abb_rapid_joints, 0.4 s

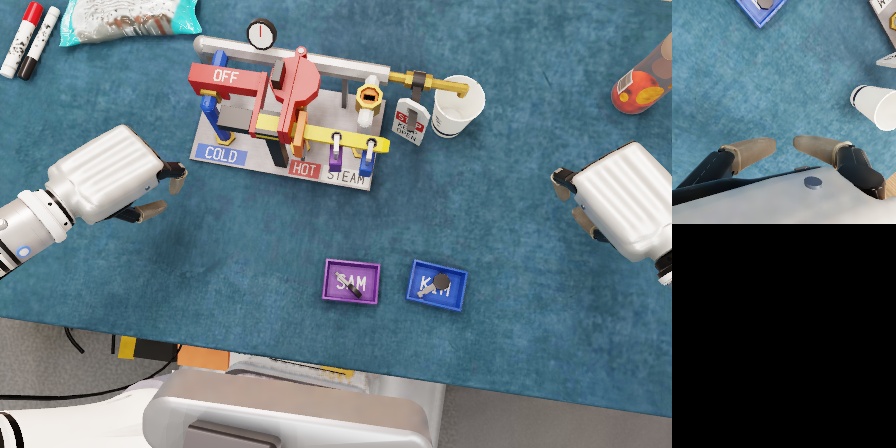R joints 32 -56 -19 -92 -99 82 -10, 322 -304 190, 15 14 -98, 72 67 20, 14, tips -4 78 123, -2 117 129, -9 86 77, -27 85 72, -46 91 69. L joints -8 -63 -16 -117 103 42 25, 265 195 147, 1 -29 -96, 83 -54 17, 12, tips -2 77 132, 0 115 139, 10 86 85, 28 87 81, 46 93 78. Camera 127 -52 755, 22 4 -97, 15 -99 -1
T_ROB_R: MoveAbsJ [32.1,-56.4,-19.1,-91.9,-99.1,82.3,-9.9], vmax, fine, tool0;
T_ROB_R: g_MoveTo 14.1;
T_ROB_R: Set_thumb [-3.8,77.7,123.2];
T_ROB_R: Set_index [-1.8,117.2,129.5];
T_ROB_R: Set_middle [-8.9,86.1,77.0];
T_ROB_R: Set_ring [-26.8,85.4,72.1];
T_ROB_R: Set_little [-45.8,90.5,68.9];
T_ROB_L: MoveAbsJ [-8.0,-62.7,-16.2,-116.7,103.4,42.3,25.3], vmax, fine, tool0;
T_ROB_L: g_MoveTo 12.4;
T_ROB_L: Set_thumb [-1.9,77.0,132.1];
T_ROB_L: Set_index [0.0,115.3,138.8];
T_ROB_L: Set_middle [9.8,86.1,85.2];
T_ROB_L: Set_ring [27.7,87.0,80.6];
T_ROB_L: Set_little [46.3,93.1,77.9];

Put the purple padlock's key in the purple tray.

T_ROB_R: g_MoveTo 19.2;
T_ROB_R: Set_thumb [-3.8,78.5,123.0];
T_ROB_L: MoveAbsJ [-7.9,-49.6,-14.2,-105.8,116.8,56.0,10.0], vmax, fine, tool0;
T_ROB_L: g_MoveTo 18.2;
T_ROB_L: Set_thumb [-1.9,77.6,131.9];
T_ROB_L: Set_index [0.0,114.7,138.6];
